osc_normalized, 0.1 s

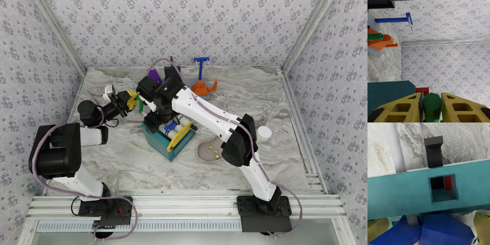R 294 89 169, 18 18 -97, 68 -73 -1, 79. L 384 197 215, 60 -80 6, -5 4 100, 15. Camera -112 -3 855, 50 1 -86, 0 -100 -1

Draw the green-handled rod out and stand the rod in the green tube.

[-0.001, 0.001, -0.002, 0.000, 0.000, 0.000, -0.69, 0.000, 0.000, 0.000, 0.000, 0.000, 0.000, 0.73]
